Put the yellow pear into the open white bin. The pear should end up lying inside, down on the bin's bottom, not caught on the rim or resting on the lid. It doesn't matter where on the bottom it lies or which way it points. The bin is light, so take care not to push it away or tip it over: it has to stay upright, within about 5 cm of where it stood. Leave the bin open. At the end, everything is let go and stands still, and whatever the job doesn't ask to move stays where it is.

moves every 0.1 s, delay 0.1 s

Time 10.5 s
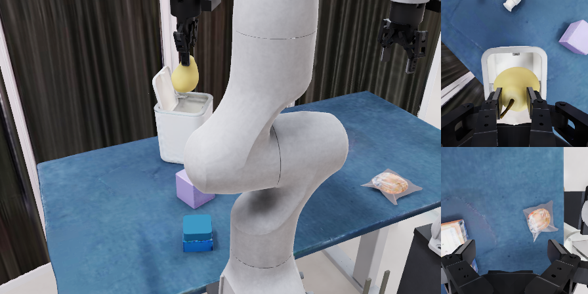C532 R609607514502600497533496406085e646519405 L478607528500600500475500403028e511515417

L502499498
L502499498
L502503499
L502507499
L502517499500498500490
L502527500
L501536501
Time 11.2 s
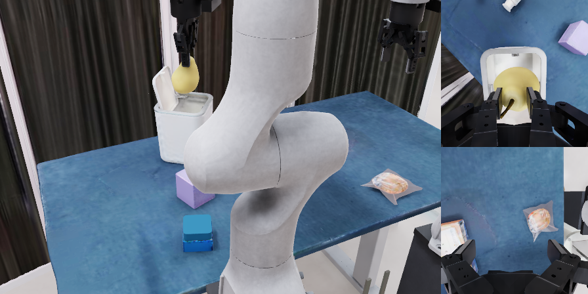C532 R609607514502600497533496406085e646519405 L479608528500600499475499403028e511515417

L500541504
L500543505
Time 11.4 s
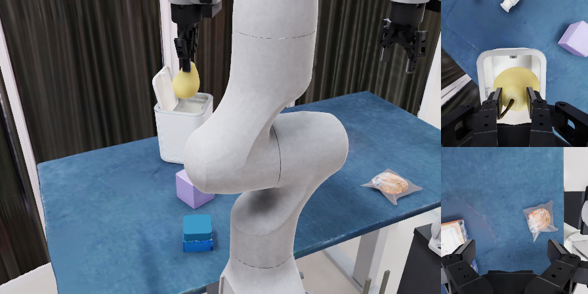C532 R609607514502600497533496406085e646519405 L479612527500600498475499403028e511515417

L500542505
L500541505
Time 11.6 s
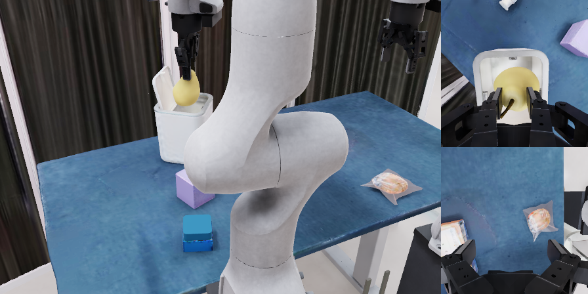C532 R609607514502600497533496406085e646519405 L479619527500600498475498403028e511515419

L500540505
L500539505
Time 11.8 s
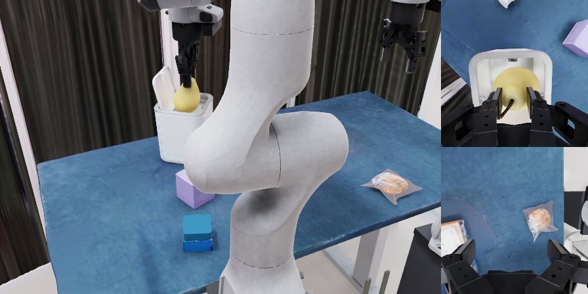C532 R609607514502600497533496406085e646519405 L479624527500600498475498403028e510516421

L500539505
L499539506
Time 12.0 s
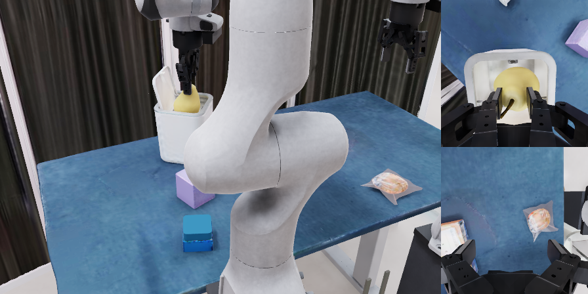C532 R609607514502600497533496406085e646519405 L479627527500600498475498403028e510517423

L499540506
L498540506
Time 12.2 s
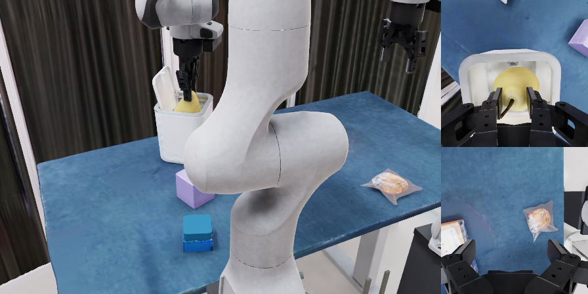C532 R609607514502600497533496406085e646519405 L479633527500600498475498403028e509518425

L497541506
L496539505
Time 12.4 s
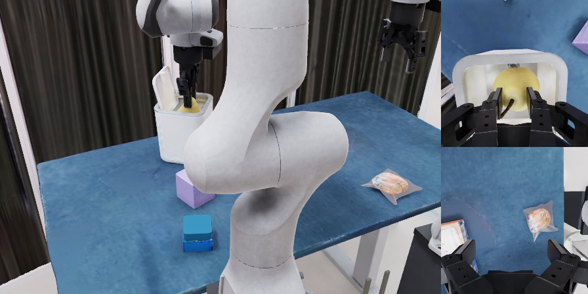C532 R609607514502600497533496406085e646519405 L479638527500600498475498403028e508519428

L496538505
L497533505
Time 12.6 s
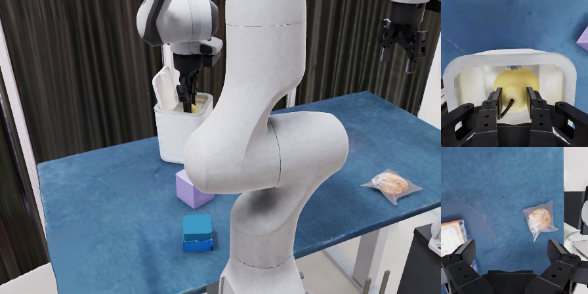C532 R609607514502600497533496406085e646519405 L478642527500600498475498403028e508520430

L498529505
L499523504
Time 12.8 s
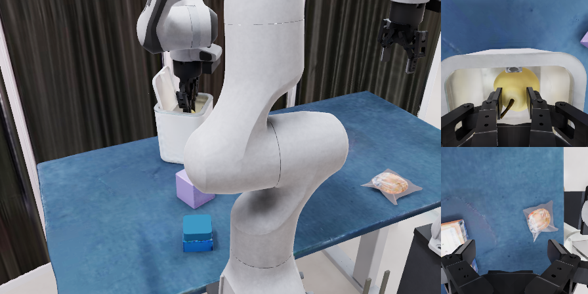C532 R609607514502600497533496406085e646519405 L478647528500600498476498403028e507521433

L499518504
L499512504
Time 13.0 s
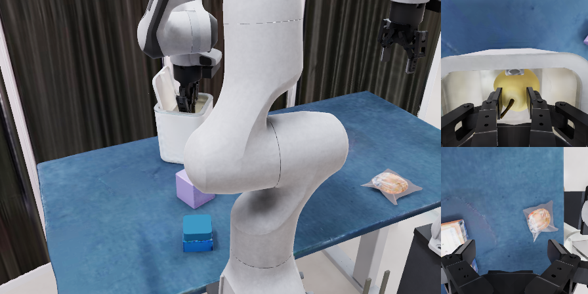C532 R609607514502600497533496406085e646519405 L478649528500600498476498403028e507522434

L499509503
L499507503
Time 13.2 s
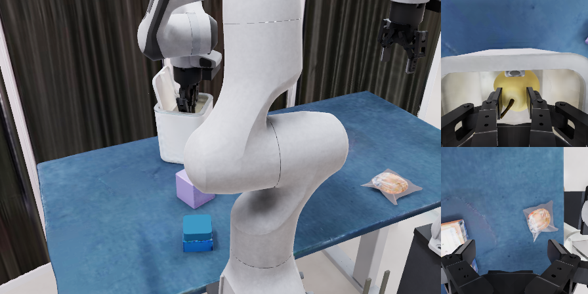C532 R609607514502600497533496406085e646519405 L478650528500600498476498403028e507522434

L499507503
L499507503
L499507503
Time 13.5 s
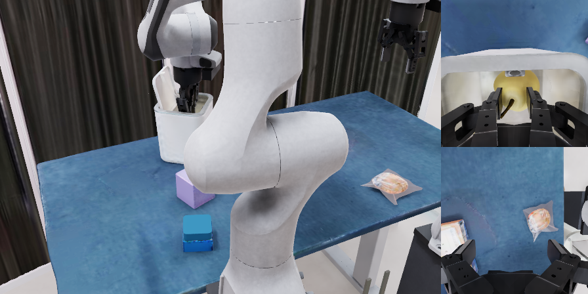C532 R609607514502600497533496406085e646519405 L478650528500600498476498403028e507522434

L500507502
L500506501
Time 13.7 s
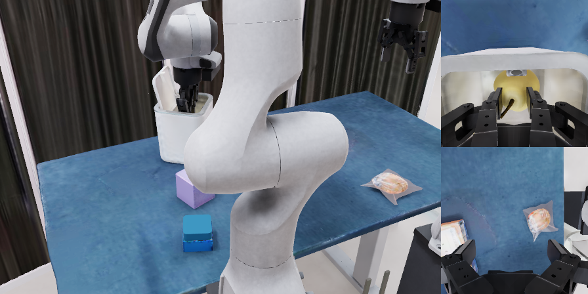C532 R609607514502600497533496406085e646519405 L478651528500600499476499403028e506522435

L500504501
hold
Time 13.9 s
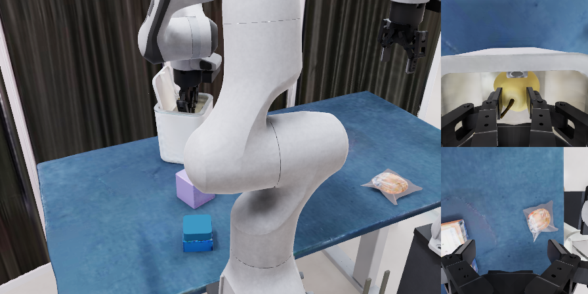C532 R609607514502600497533496406085e646519405 L478652528499600499476499403028e506523435

hold
L501498501
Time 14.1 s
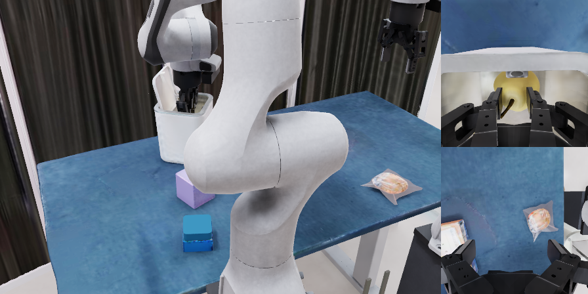C532 R609607514502600497533496406085e646519405 L477652528500600499477499403028e506523435

L502498501
L502498501
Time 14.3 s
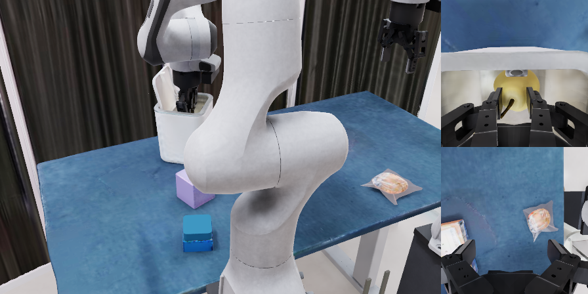C532 R609607514502600497533496406085e646519405 L477652528500600499477499403028e506523435

L502498501
L501498501
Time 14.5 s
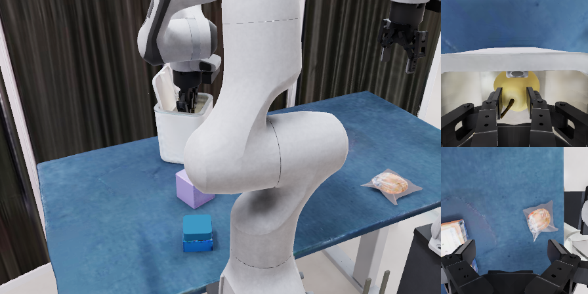C532 R609607514502600497533496406085e646519405 L478652528500600499477499403028e506523435

L500498501
L500498501
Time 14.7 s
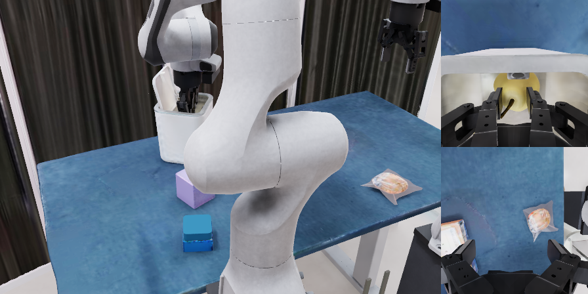C532 R609607514502600497533496406085e646519405 L478652528500600499477500403028e506523435

L499498501
L500498501500500500514
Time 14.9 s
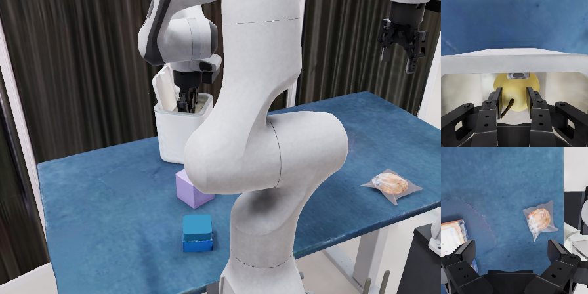C532 R609607514502600497533496406085e646519405 L478652528500600500477500403028e506523435

L500498500500500500507
L500499500500500500508
